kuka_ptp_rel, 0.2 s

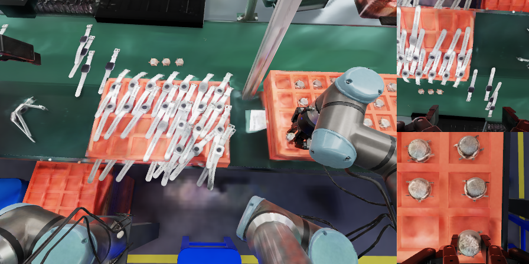R joints 64 -111 140 -121 -89 -114, 332 -312 103, 4 0 -100, -100 2 -4, 34. L joints 73 -127 111 -102 -82 -15, 368 370 416, 49 0 -87, -1 100 0, 88. Camera 76 -5 737, 39 1 -92, 1 -100 -1

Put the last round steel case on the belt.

R: PTP_REL {A1 0.00, A2 -0.07, A3 -0.09, A4 0.16, A5 0.00, A6 0.00}
R: GRIP(9.7)
L: GRIP(87.6)
